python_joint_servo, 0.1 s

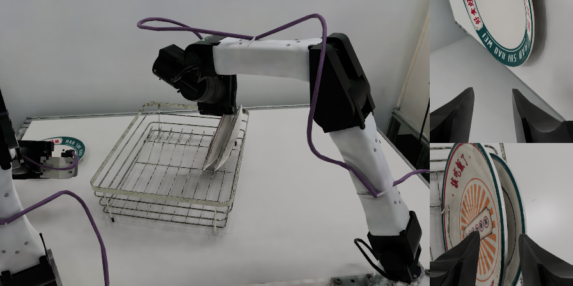R joints 49 122 113 -63 61 61, 393 -47 199, 75 -46 -47, -43 -88 18, 32. L joints 24 85 33 14 26 109, 377 429 97, 81 -10 -57, -57 6 -82, 32. Camera -398 68 620, 83 -9 -54, -11 -99 1
right.servo_j([0.856, 2.125, 1.965, -1.100, 1.057, 1.065])
right.gripper.move(0.032)
left.servo_j([0.421, 1.478, 0.575, 0.247, 0.459, 1.908])
left.gripper.move(0.032)

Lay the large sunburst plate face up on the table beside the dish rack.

right.servo_j([0.857, 2.134, 1.968, -1.105, 1.059, 1.067])
right.gripper.move(0.031)
left.gripper.move(0.033)
